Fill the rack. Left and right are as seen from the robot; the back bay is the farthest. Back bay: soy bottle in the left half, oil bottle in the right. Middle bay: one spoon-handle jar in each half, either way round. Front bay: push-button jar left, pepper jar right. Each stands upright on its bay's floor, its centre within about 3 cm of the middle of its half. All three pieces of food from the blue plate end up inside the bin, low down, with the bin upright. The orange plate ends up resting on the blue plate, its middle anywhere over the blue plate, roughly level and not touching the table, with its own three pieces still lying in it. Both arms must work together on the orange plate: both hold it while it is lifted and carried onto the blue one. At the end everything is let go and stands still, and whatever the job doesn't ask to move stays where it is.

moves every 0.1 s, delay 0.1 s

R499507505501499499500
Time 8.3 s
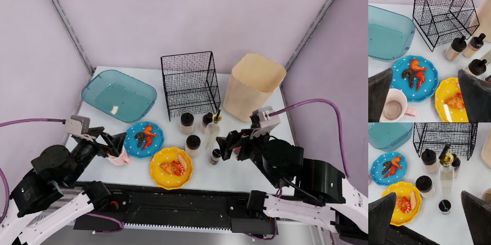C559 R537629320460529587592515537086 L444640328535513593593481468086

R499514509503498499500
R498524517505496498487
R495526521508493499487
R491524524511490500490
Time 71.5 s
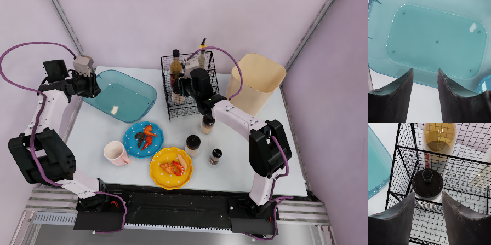C559 R500663401458530586590501544035 L406666392522559578596500473031

R514509451499489497500
R511499460501491499500
R510493460503491500500
R510493459503492500500
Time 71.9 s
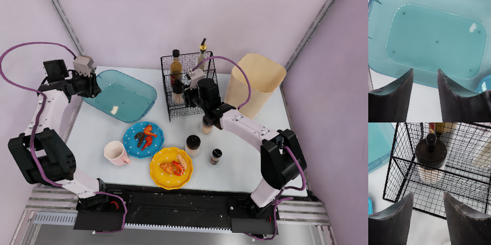C559 R505667389454535581587501549039 L406666392522559578596500473031

R512500452502491499500
R509500460502492499500
R506500458502492500500
R505503455501491499500
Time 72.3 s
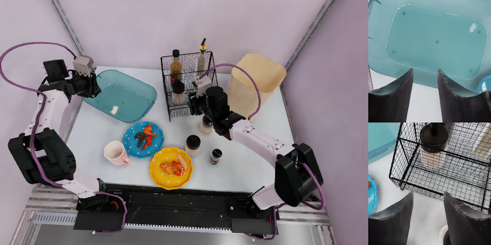C559 R510666379451534580586501552039 L406666392522559578596500473031

R508509448500491498500
R506506457500491499500
R507507456500491498500
R507512454498491497500
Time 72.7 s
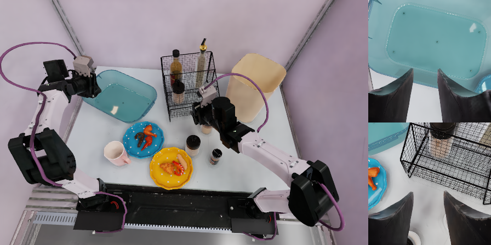C559 R513665367448532579584501555039 L406666392522559578596500473031

R509519446497490496500
R507518454497491496500
R507518457497491496500
R506520461496492495500
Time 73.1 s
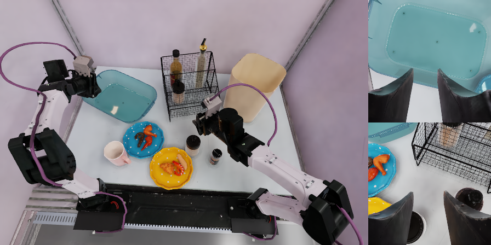C559 R515664355444532576581501559039 L406666392522559578596500473031

R506524461495492495500
R505523463496492495500
R505521469496493495500
R504521474496494495500
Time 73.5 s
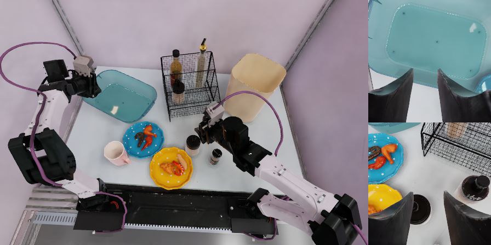C559 R517665347441533573578501563039 L406666392522559578596500473031

R503521477496494495500
R503522479496494496500
R503521480497495496500
R502520480497495496500
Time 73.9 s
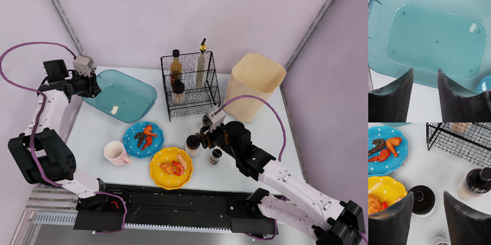C559 R518667342439535572577501564039 L406666392522559578596500473031

R501519480497494496500
R502518483497495496500
R502519486497496496500
R501519488497496496500
